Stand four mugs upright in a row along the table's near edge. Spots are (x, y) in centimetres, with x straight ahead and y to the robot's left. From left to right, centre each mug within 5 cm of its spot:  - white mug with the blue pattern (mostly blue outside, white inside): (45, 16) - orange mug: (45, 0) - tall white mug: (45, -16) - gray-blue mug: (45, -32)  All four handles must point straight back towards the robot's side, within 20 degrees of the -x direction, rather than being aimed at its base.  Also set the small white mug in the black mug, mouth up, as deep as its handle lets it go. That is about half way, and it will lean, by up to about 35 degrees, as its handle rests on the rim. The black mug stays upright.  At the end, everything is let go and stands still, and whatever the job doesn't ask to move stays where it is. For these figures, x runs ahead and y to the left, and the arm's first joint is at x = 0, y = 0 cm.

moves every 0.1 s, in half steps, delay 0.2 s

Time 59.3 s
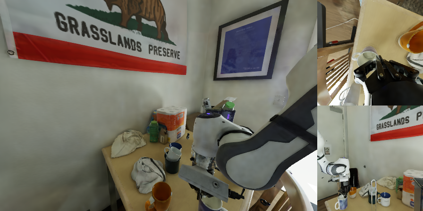C513 R543614328503600500418502557006e614471278

R507510496498520501493
R507510496498520501493
R505508495495518503493
R504502493495512503493
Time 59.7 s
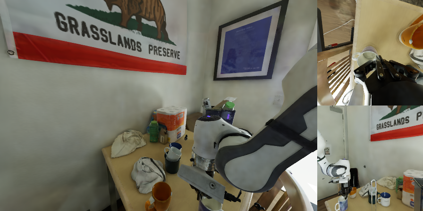C513 R544616329503600500423502564006e613472279

R502496492495508503493
R502492492497506503493
R500490492
R500490492
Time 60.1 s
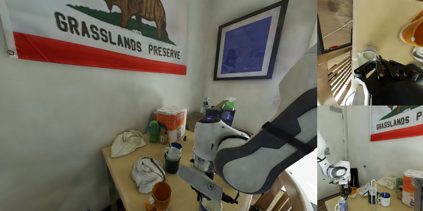C513 R545618330502600500427502568006e612473279

R502490492
R502490492
R504490493
R504492495
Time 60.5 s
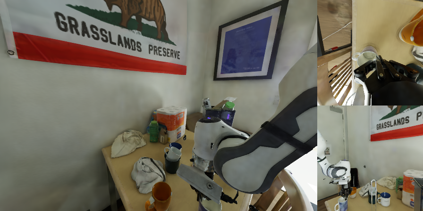C513 R545618330502600499428502569006e612472279

R504494495
R501496496
hold
hold
